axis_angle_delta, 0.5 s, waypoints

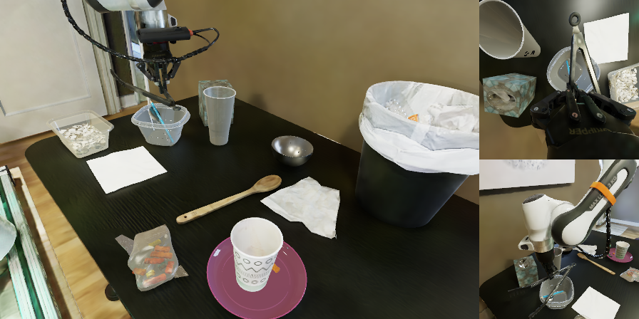R 523 324 162, 0 -12 -99, -97 24 -3, 10. Camera 119 -489 498, 56 61 -56, 76 -65 5

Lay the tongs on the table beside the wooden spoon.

position: -1.3 -0.7 1.2; rotation: -0.03 1.00 0.03 1.5; gripper: 0.0
